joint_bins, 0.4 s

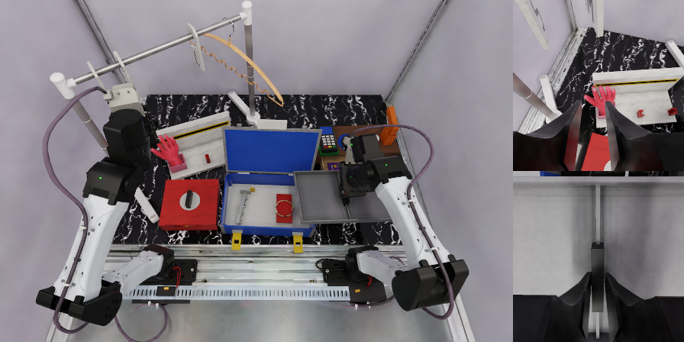R joints 10 64 63 -67 0 7, 206 -263 169, 37 4 -93, 6 -100 -3, 13. L joints -17 57 78 -38 -33 -8, 294 315 381, 92 30 -25, 30 -95 -3, 24. Camera -171 12 947, 50 0 -86, 0 -100 0

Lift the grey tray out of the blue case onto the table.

78 128 126 131 112 83 0 128 128 128 128 128 128 72
